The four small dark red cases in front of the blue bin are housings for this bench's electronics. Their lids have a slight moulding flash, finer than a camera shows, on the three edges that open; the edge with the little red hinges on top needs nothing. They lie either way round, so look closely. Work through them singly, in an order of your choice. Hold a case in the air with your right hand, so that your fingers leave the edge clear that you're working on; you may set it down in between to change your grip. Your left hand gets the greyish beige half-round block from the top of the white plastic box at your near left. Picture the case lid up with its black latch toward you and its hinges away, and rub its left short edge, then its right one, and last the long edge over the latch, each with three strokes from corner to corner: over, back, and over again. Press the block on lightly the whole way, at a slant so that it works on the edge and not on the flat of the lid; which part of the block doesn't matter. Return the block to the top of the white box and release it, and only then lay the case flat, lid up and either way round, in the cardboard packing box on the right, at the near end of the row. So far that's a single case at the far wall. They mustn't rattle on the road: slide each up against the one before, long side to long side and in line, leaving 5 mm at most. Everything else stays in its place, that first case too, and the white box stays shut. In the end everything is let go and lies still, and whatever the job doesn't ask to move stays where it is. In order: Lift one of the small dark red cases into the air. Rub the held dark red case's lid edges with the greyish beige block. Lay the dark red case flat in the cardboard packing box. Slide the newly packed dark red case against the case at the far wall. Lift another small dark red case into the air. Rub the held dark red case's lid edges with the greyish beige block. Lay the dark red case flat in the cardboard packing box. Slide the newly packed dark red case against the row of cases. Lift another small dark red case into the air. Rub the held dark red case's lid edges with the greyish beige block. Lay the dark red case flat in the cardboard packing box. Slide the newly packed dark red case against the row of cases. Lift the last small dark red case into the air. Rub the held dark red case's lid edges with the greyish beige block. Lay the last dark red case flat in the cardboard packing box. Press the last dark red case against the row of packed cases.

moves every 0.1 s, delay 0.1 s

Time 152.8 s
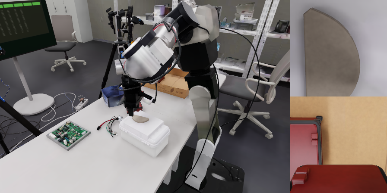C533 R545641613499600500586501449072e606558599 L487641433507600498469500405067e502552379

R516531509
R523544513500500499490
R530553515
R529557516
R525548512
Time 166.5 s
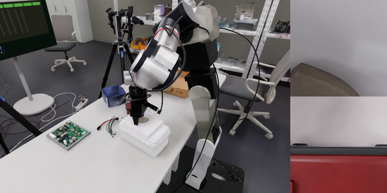C533 R480683545470595510530500595088e549591564 L492654432502600500466500406067e508560378

R501501499500500500460 L501500500500500500460
R501501499500500500460 L501500500500500499460
R501501499500500500460 L500500500500500500460
R501501499500500500460 L499500500500500501460
hold
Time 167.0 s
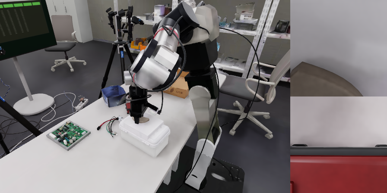C533 R480683545470595510531499595073e549591564 L492654432501600500466500406045e508560378

hold
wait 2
R501494500 L501496500
R501488500 L500492500
R500474499499502500490 L497485502500501500490
R499462498498503500490 L495480505501501499490
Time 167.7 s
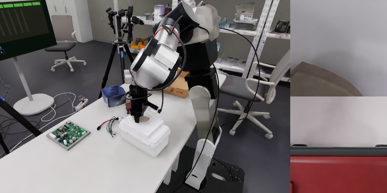C533 R482680544471595510531499595073e549590566 L493652432501600500466500406045e507558378

R500459493493509498490 L486479517505503498490
R502462490488516496490 L479480527509504497490
R503465484483524493490 L470474542515507496490
R505466480480530490490 L465469552518508495490
R506465476478532488490 L465465557522509497490
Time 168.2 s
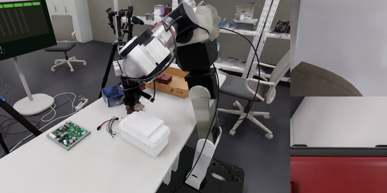C533 R484661539481598498559513580073e550586572 L484640447510598517459520411045e498552380

R507465474476532486490 L469462559525510498490
R507465474476531484490 L476461558527510499490
R507465474477530483490e502507493 L480460558528509500490
R507465475477529482490e502508492 L489459556529508501490
R508465475476527481490 L494457556531509502490
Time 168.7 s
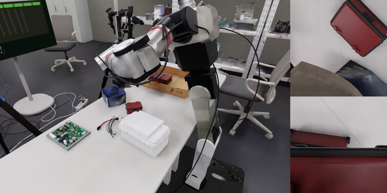C533 R488643525499592462596512526073e550587571 L473620477520579558446558439045e492558386

R507464476477525480490 L502456554532508503490
R507465475477523478490 L507454552533507504490
R507467477478519479490 L514456548532506505490
R507469479480516480490e504501503 L517458545531504506490
R505476484485511485490e503498506 L520471534525503505490
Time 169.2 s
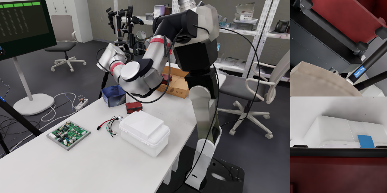C533 R493624512507567426596474486073e551591568 L476597504526537589434574488045e496577394

R503483490489507489490 L520482525520502503490
R502490494493504493490 L516497513512501501490
R501496497497502497490 L512506504506500500490
R500498499e500496506 L506509499
Re500494508 L503507499
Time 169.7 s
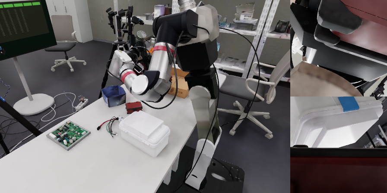C533 R494618508509555417589458482073e552591569 L484592513527514595430571509045e505590401

L501504499
hold
hold
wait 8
R498494501
R497493502
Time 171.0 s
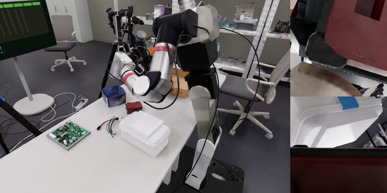C533 R494617508509555417589458482073e552589571 L484594512527514595430571509045e507591401

R498496501
R498497501
R499498500
R499498500
R499498500
R499498500
R499498500
hold
R500499500
R500500500
L499497501
R500501499 L497493502
L498494502
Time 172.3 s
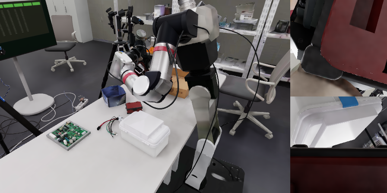C533 R493616508509554417589458482073e552589571 L484593513527514595431572509045e506590401

R501503500 L499495502
R501502500 L500497502
R501502500 L500499503
R501502500 L502502501
L503505499
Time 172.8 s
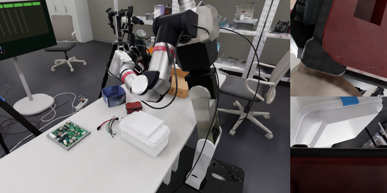C533 R493616508508554416589458482073e552589571 L484592513527515595430571509045e505590401

L502504499
hold
hold
R500499500
L498502500
L497502501
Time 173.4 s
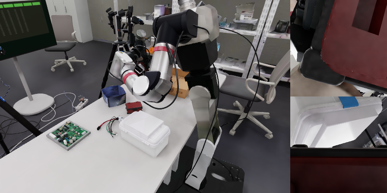C533 R494616508509555417589458482073e552589571 L484593513527514595430571509045e506591401

L493503501
L490504501
L489505502
L489505502
L489505502
